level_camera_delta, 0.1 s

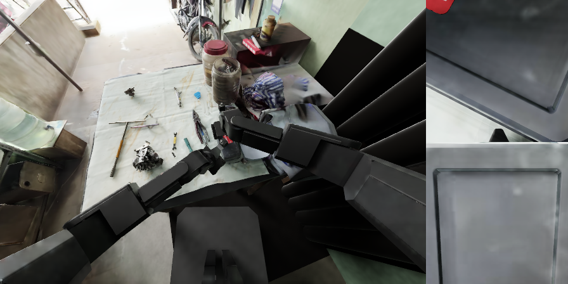R 50 535 352, -6 97 25, 97 0 25, 76. L 24 562 235, 47 79 40, 66 0 -76, 0. Base. Camera 578, -1 87 50, 100 1 0

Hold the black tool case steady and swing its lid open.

R495498499499499501490 L504502499500500500500 B500500500
